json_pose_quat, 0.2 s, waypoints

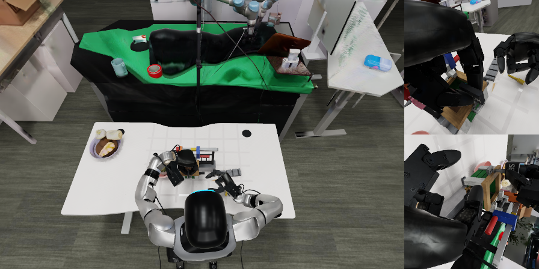R 250 -42 150, -6 99 -16, 95 10 29, 45, tips -9 60 129, -2 114 127, -44 50 62. L 291 51 190, -20 3 -98, 4 100 2, 7, tips -13 -81 123, -11 -97 123, -52 -47 58. Camera -146 11 1138, 57 -3 -82, -7 -100 -1
{"right": {"position": [0.250, -0.042, 0.150], "rotation": [0.401, -0.436, -0.624, -0.510], "gripper": 0.045, "thumb": [-0.009, 0.060, 0.129], "index": [-0.002, 0.114, 0.127], "middle": [-0.044, 0.050, 0.062]}, "left": {"position": [0.291, 0.051, 0.190], "rotation": [0.100, -0.020, -0.995, -0.011], "gripper": 0.007, "thumb": [-0.013, -0.081, 0.123], "index": [-0.011, -0.097, 0.123], "middle": [-0.052, -0.047, 0.058]}}

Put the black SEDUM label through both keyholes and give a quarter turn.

{"right": {"rotation": [0.403, -0.435, -0.623, -0.509], "gripper": 0.051, "thumb": [-0.009, 0.061, 0.129]}, "left": {"position": [0.291, 0.050, 0.189], "rotation": [0.099, -0.017, -0.995, -0.009], "gripper": 0.000, "index": [-0.011, -0.098, 0.123]}}
